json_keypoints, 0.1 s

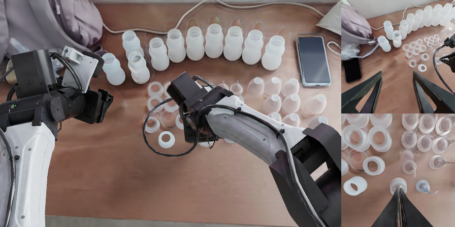R 315 20 44, 22 3 -97, 14 -99 0, 4. L 331 258 202, 59 -18 -79, -31 -95 -1, 63. Camera 3 9 839, 41 12 -91, 7 -99 -10
{"right": {"points": [288.3, 16.3, 160.5, 313.7, 31.3, 43.6, 316.9, 8.0, 43.7]}, "left": {"points": [260.8, 280.5, 296.8, 318.4, 219.0, 201.9, 344.3, 297.7, 202.7]}}

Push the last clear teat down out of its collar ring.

{"right": {"points": [288.3, 16.5, 160.8, 310.8, 50.9, 43.8, 319.4, -10.9, 43.9]}, "left": {"points": [260.8, 280.6, 296.8, 318.2, 218.6, 201.9, 344.3, 298.1, 202.7]}}
